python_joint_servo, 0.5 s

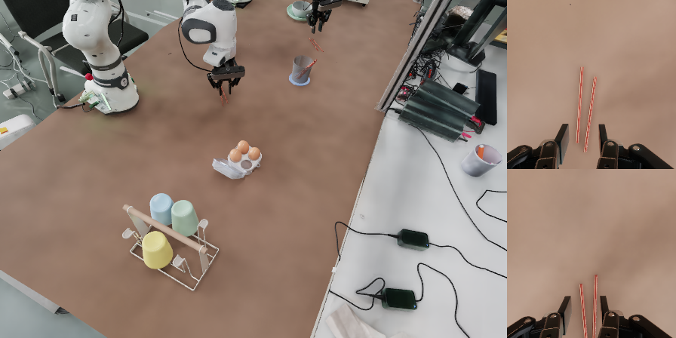R joints 31 6 -1 -152 2 158 77, 362 -308 59, 0 0 -100, -74 -67 0, 36. L joints -3 21 -18 -127 20 153 2, 544 321 80, 13 -1 -99, -60 -80 -7, 36. Camera 848 -1139 871, -21 54 -82, 89 44 6
right.servo_j([0.546, 0.097, -0.010, -2.652, 0.036, 2.754, 1.348])
right.gripper.move(0.036)
left.servo_j([-0.057, 0.368, -0.307, -2.217, 0.344, 2.675, 0.029])
left.gripper.move(0.036)

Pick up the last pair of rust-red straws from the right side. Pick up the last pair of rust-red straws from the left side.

right.servo_j([0.546, 0.097, -0.010, -2.654, 0.036, 2.754, 1.348])
right.gripper.move(0.037)
left.servo_j([0.048, 0.415, -0.359, -2.193, 0.281, 2.571, 0.265])
left.gripper.move(0.037)
